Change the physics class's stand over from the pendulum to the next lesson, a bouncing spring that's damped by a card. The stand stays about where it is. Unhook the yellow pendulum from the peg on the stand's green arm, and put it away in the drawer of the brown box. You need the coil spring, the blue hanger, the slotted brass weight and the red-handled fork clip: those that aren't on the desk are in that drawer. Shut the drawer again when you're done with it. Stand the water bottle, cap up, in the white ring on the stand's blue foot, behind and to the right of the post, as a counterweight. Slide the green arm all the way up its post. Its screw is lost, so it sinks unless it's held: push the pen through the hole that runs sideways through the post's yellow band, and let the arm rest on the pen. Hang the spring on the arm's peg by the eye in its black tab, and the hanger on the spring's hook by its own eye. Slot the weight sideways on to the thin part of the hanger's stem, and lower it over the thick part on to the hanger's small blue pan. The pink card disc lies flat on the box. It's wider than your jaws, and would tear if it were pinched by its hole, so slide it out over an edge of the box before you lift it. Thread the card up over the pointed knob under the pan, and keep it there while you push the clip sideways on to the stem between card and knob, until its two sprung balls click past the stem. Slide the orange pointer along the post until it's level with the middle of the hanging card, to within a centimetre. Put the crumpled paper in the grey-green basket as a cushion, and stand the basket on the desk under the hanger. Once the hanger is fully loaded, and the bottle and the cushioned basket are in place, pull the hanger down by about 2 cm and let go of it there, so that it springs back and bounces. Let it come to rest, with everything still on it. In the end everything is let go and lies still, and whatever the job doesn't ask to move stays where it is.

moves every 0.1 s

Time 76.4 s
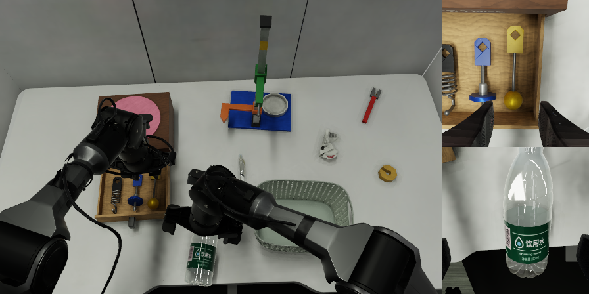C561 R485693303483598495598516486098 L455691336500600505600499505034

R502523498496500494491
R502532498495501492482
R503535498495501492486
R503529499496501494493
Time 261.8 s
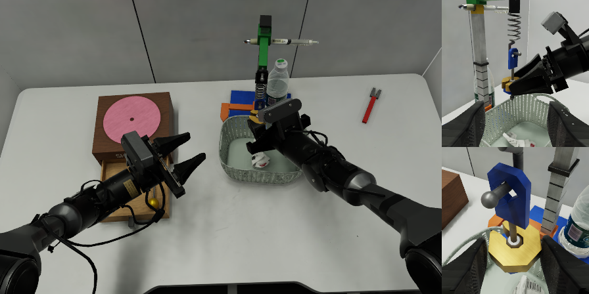C561 R517675363456547577587501549040 L485662339583504556556500417048

R499513498
R499513498
R499512498
R499513498
R499513498
R499512498
R499512498
R499512498
R499512497
R499512497
R499512498
R499512498499500500525
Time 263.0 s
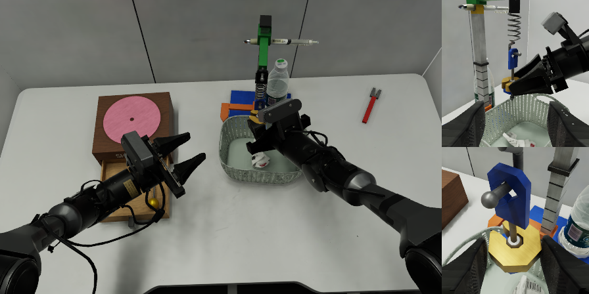C561 R517675363456546577587501549044 L485662339583504556556500417048

R499512497499500500525
R499513497498499499516
R499516496497499499500
R499517496496499499500
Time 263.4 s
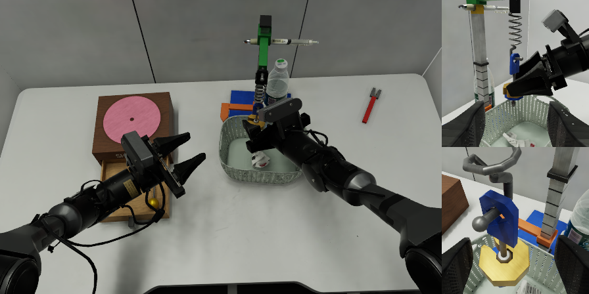C561 R517674364456545578587501549064 L485662339583504556556500417048

R500516496496500499500
R500516496497500498500
R500516496497500498500
R500517496497499498500
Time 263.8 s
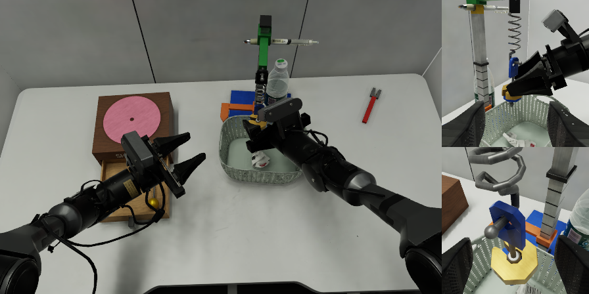C561 R517674364456545578588501548064 L485662339583504556556500417048

R499516496496499499500
R499517495496499499500
R500516496496500499500
R500516496497500498500
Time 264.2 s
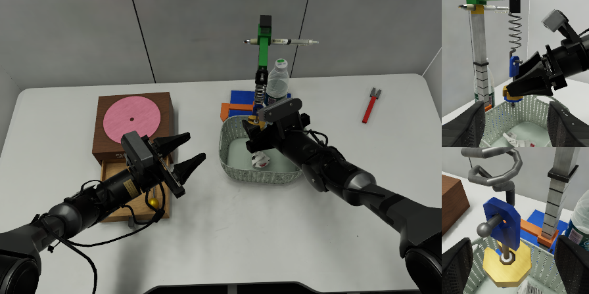C561 R517674364456545578587502549064 L485662339583504556556500417048

R500517496497500498500
R500517496497499498500
R499516495496499498500
R499516495496499499500
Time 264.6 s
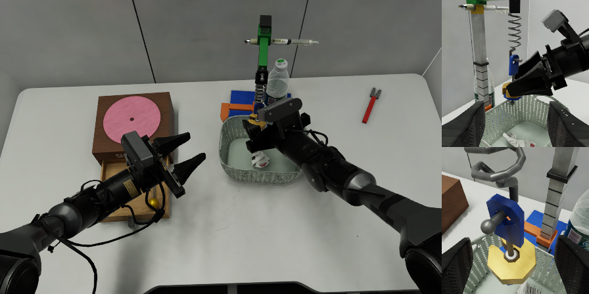C561 R517674364456545578587501549064 L485662339583504556556500417048

R500517496496500499500
R500517496496500498500
R500517496497500498500
R500516496497499498500
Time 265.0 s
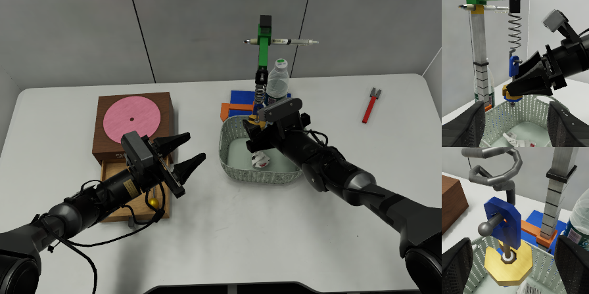C561 R517674364456545578588501548064 L485662339583504556556500417048

R499517495496499498500
R499517495496499499500
R500517496496499499500
R500516496496499498500
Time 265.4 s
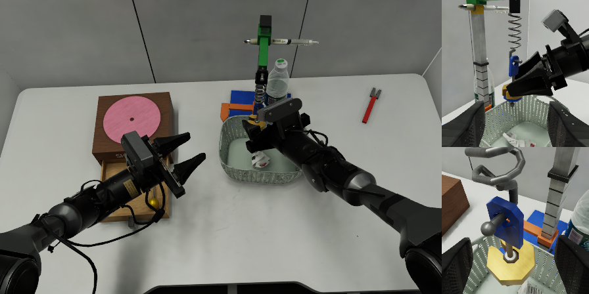C561 R517674364456545578587502549064 L485662339583504556556500417048

R500516496497500498500
R500517496497500498500
R501517496497500498500
R500517496496499498500
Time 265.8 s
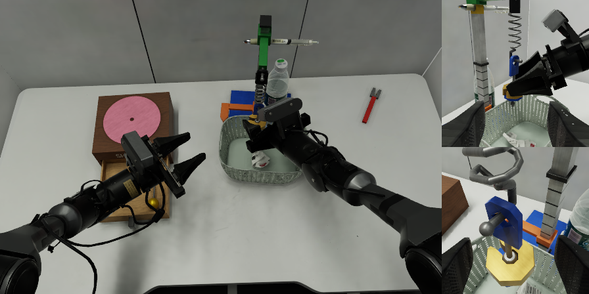C561 R517674364456545578588501548064 L485662339583504556556500417048

R499516496496499498500
R499516496496499499500
R500517496496500499500
R500517496496500498500
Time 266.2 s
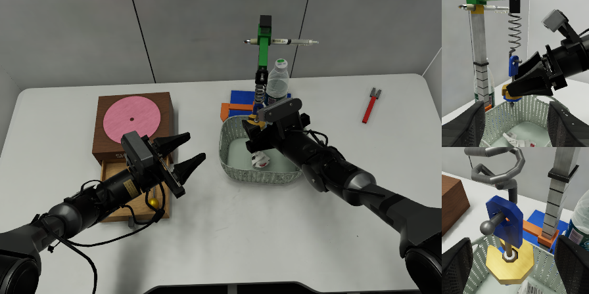C561 R517674364456545578587502549064 L485662339583504556556500417048

R501517496497500498500
R500516496497500498500
R500517496496499498500
R500517496496499498500
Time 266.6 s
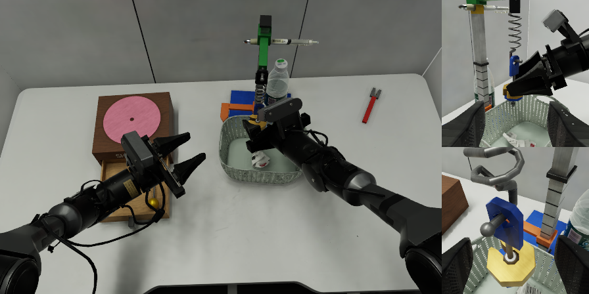C561 R517674364456545578587501549064 L485662339583504556556500417048

R499517495496499499500
R500517496496500498500
R500516496496500498500
R500517496497500498500
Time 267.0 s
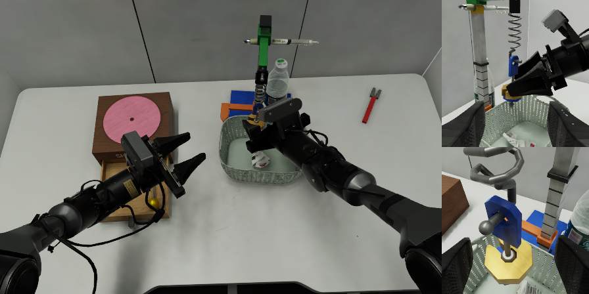C561 R517674364456545578587501549064 L485662339583504556556500417048

R500517496496500498500
R499516496496499498500
R499517495496499498500
R499517495496499499500
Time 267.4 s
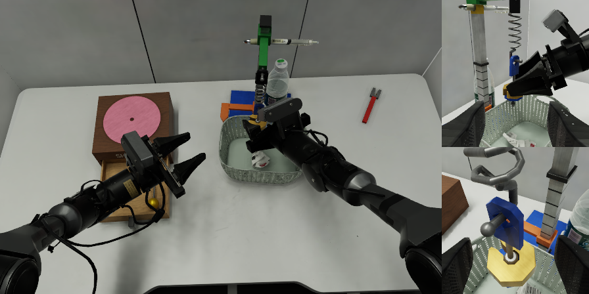C561 R517674364456545578587501548064 L485662339583504556556500417048

R500517496496499498500
R500516496496499498500
R500517496497500498500
R500517496496500498500
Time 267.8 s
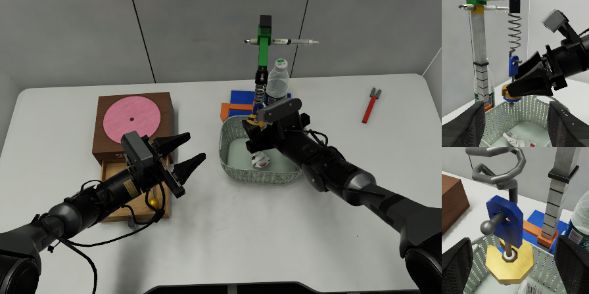C561 R517674364456545578587501549064 L485662339583504556556500417048

R500517496497500498500
R500517496496499499500
R499516495497499498500
R500517496496500499500
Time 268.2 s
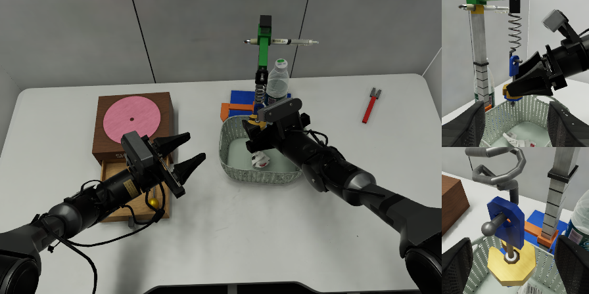C561 R517674364456545578587501549064 L485662339583504556556500417048

R500517496497499498500
R500517496496499498500
R500516496496500498500
R500516496496500498500
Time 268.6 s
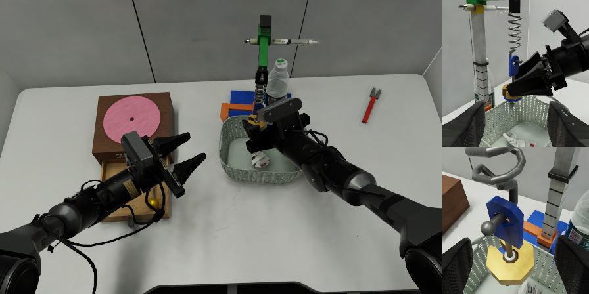C561 R517674364456545578587501549064 L485662339583504556556500417048

R500517496497499498500
R500517496496499498500
R500516496496500499500
R500517496496500499500
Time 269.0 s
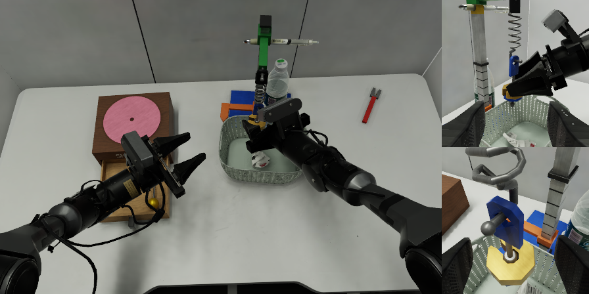C561 R517674364456545578587501549064 L485662339583504556556500417048

R500517496496500499500
R500517496496500498500
R500517496496500498500
R500517496497499498500
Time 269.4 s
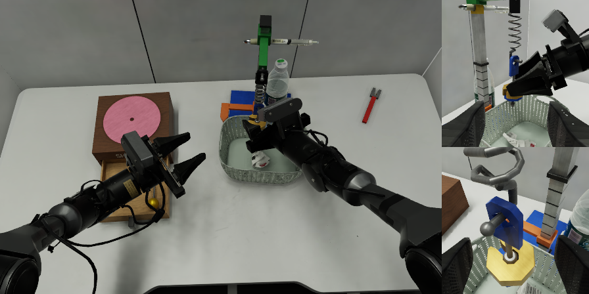C561 R517674364456545578587501548064 L485662339583504556556500417048

R500517496496499498500
R500517496496500499500
R500517496496500499500
R500516496496500498500
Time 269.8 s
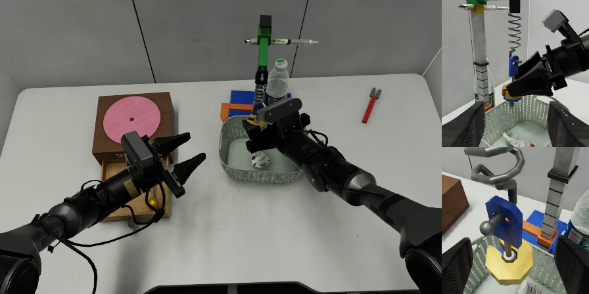C561 R517674364456545578587501549064 L485662339583504556556500417048

R500516496496500498500
R500517496497499498500
R500517496496499498500
R500516496496500499500
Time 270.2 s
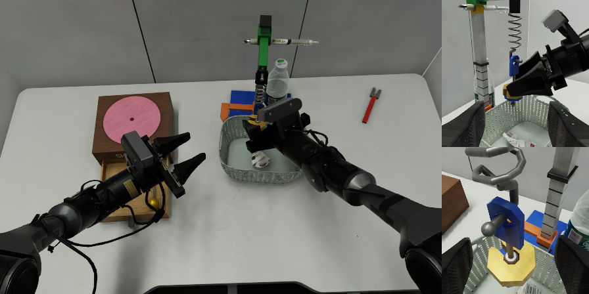C561 R517674364456545578587501549064 L485662339583504556556500417048

R500517496496500499500
R500517496496500498500
R500517496496500498500
R500517496497499498500
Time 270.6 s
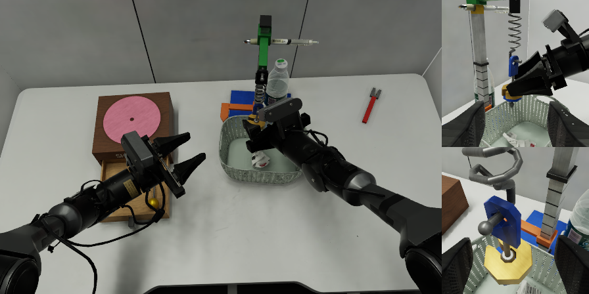C561 R517674364456544578588501548064 L485662339583504556556500417048

R506514484496499498500 L495502511500496503500
R512513472496499499500 L489503522501492505500
R522513468495502499500 L482505534501487507493
R529511470494504499500 L476508540501484508493
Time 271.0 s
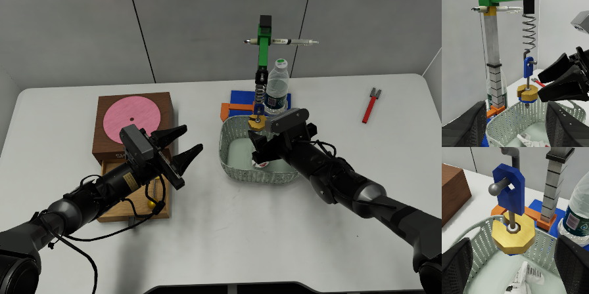C561 R521675357456547577587502548064 L483661345578506562562505422044

R529511476494505499500 L476511539499485508500
R533517487491508499491 L474514538498484508495
R537524494488511499491 L472514538497484509495
R538527498486513499488 L471514537497484509500
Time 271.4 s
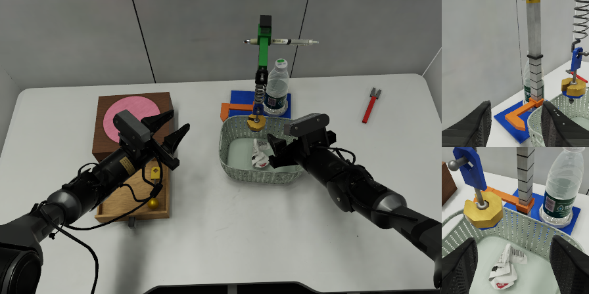C561 R531676354463550578591504540054 L475663356566512574573511433037

R540529499485514499482 L468514537497484509494
R540529500485513499485 L466515536496484508494
R538528501486512499494 L467515533496484508500
R537526503487512499493 L465515532494484508494
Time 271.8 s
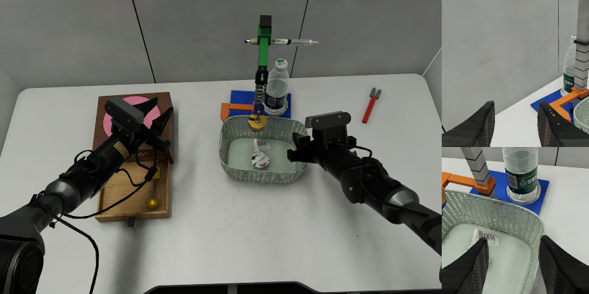C561 R544680356475560576596509525036 L465665367552518583582516445031

R538527506487511500494 L463515531494483508495
R526525503489507500500 L473513522495488506500
R513522499491504499500 L483511512496493503500
R504519496493501499500 L491509505497497502500
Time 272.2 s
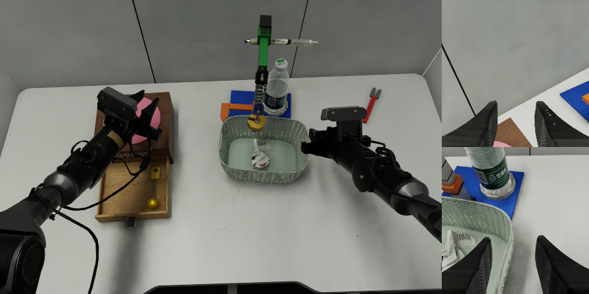C561 R552683358480564574598511516032 L458667373541524588587520455027

R501517496495500499500 L495508502
R501516496495500499500 L496507502
R501516496495500499500 L496507502
R500516496495500499500 L496507502
R500516496495500499500 L496507502
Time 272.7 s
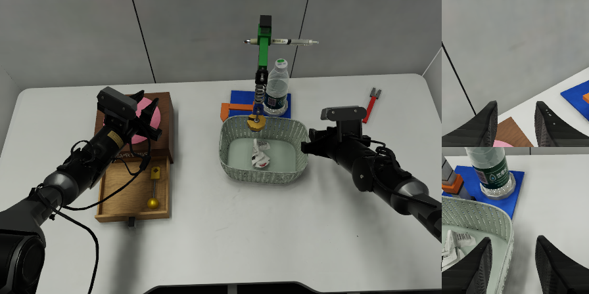C561 R552683358480564574598511516032 L458667373541524588587520455027

R500517496495500499500 L496507502
R500517496495500499500 L496507502
R501517495495500499500 L496507502
R501516495495499499500 L497506502
R500516496495499499500 L498504501
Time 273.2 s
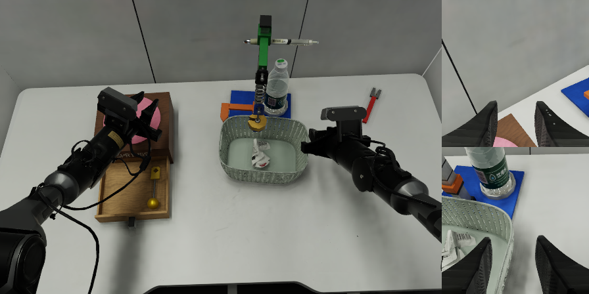C561 R552683358480564574598511516032 L457668373540526588587520455027

R500516495495499499500 L499502500
R500516496495500499500
R501516496495500499500
R501516495495500499500
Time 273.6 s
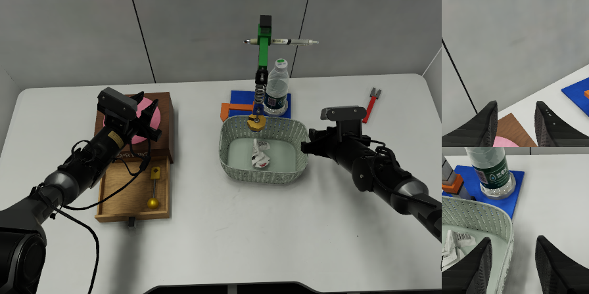C561 R552683358480564574598511516032 L457669373540526588587520455027

R501516495495500499500
R501516495495500499500
R500517495495500499500
R501516495495500499500
R501516496495500499500
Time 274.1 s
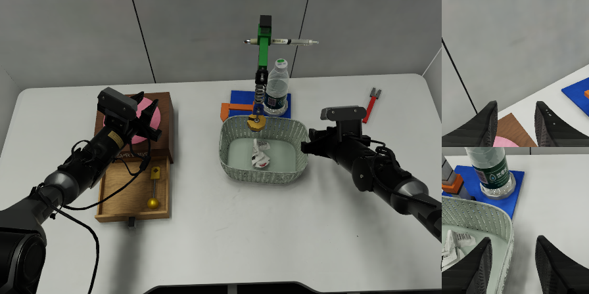C561 R552683358480564574598511516032 L457669373540526588587520455027

R500516495495500499500
R500516495495500499500
R501517495495500499500
R501516495495500499500
R500516495495499499500
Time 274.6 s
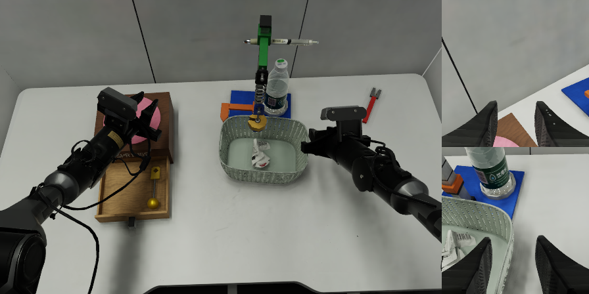C561 R552683358480564574598511516032 L457669373540526588587520455027

R500516495495499499500
R501516495495499499500
R501516496495500499500
R500516496495500499500
R509522498492503498500 L492502506498497501494
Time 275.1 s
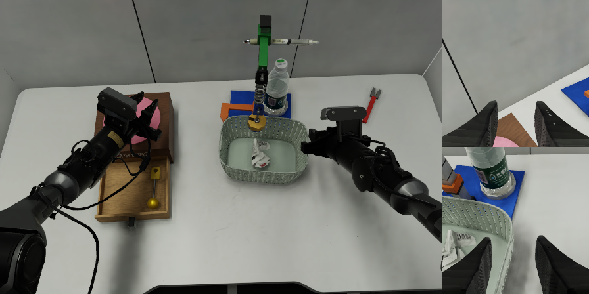C561 R552683358480565574598511516032 L457669373540526588587520455026

R517528501489506498500 L483504512497493502494
R525534503486509499500 L476505517496490503500
R529537504484511500500 L473504519496489504500
R525534502486510498500 L478503516497491504500
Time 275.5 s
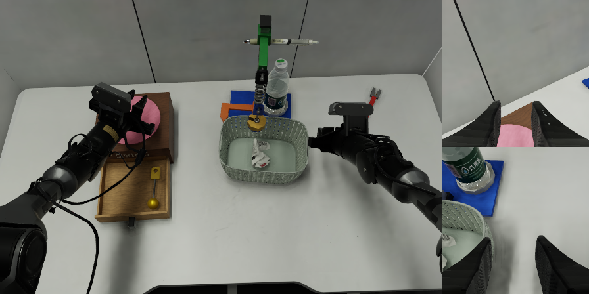C561 R559688361487571569599513506032 L450671378529532590591520463022

R520530500488509495500 L484501513498493503500
R525528505487510495500 L479503513496491504494
R533529511486512496500 L471504516494488504494
R534529513486513497500 L468506517493487505500
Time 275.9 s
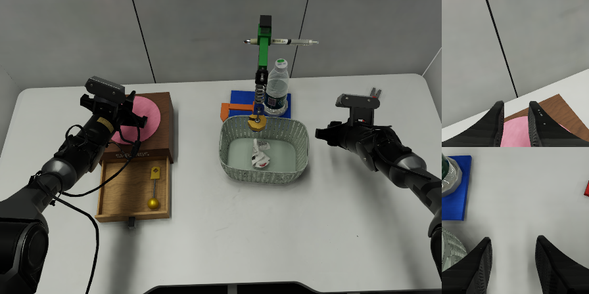C561 R567692366497577563599509494032 L442674382518538591593523472017

R536530515485514498500 L467508514491488504493
R535530516485514499500 L469510512490489503493
R536530517485514499500 L470510510489490501500
R535530518485514500500 L472510508489490501500
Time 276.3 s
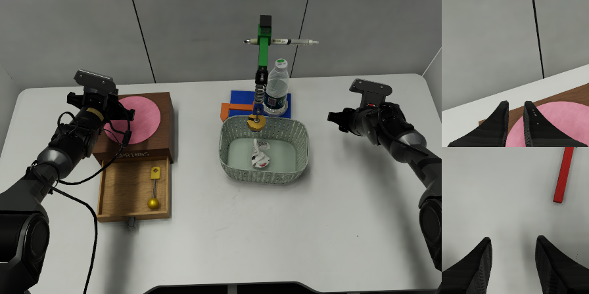C561 R578697375507584554597506478032 L431678386505550587595524482010

R534530518485514499500 L473510506488490500500
R533530517485513499500 L475510504488491501500
R523526508487510500500 L483506503492494500500
R521525505488509500500 L486507501491495498495
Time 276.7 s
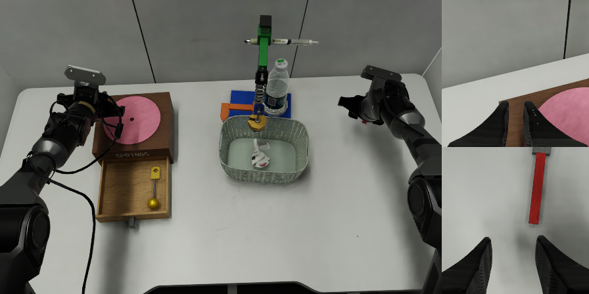C561 R587701383513588545594503466032 L423682387496560580597522488007

R519524505489509500500 L488507500490496497495
R519524506489509500500 L489507499489497497500
R517524503490508500500 L491506499490498497500
R514523500490507500500 L493507497489498496500
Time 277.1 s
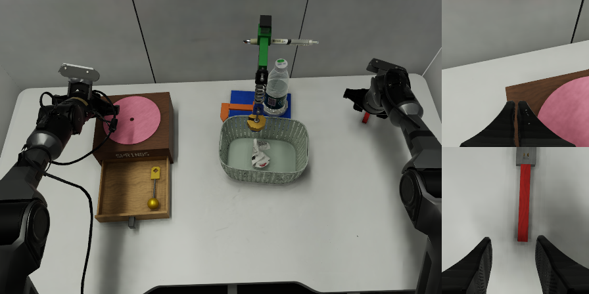C561 R592703388517591539591500459032 L420685386496570571598517489000

R511521498491506500500 L494507496489499495500
R509520497492505501500 L496506495489499495500
R508519496493504501500 L497504496491500496500
R506518494494503501500 L500502496491501495500
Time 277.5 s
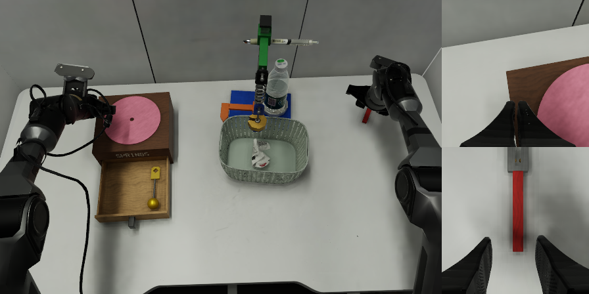C561 R594704390518592536590499456032 L418688384499578562599510489000

R504518492494502500500 L502502495490502494500
R502517492494502500500 L502501496492502495500
R502517492495502500500 L503500496494502496500
R502516492495501500500 L503499497495502496500
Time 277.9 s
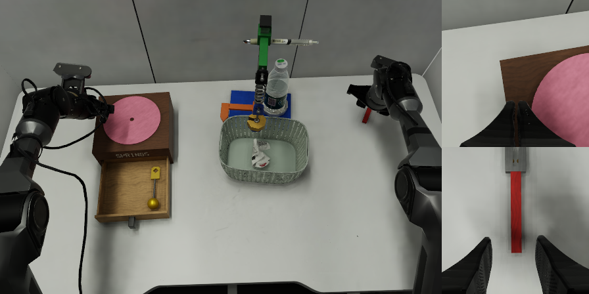C561 R594705390518592535589499455032 L419689382505584554599502487000

R501517492495501500500 L502498499497502497500
R501517492495501500500 L501497500
R501517492495501500500 L501497501
R502517492495501500500 L500496501
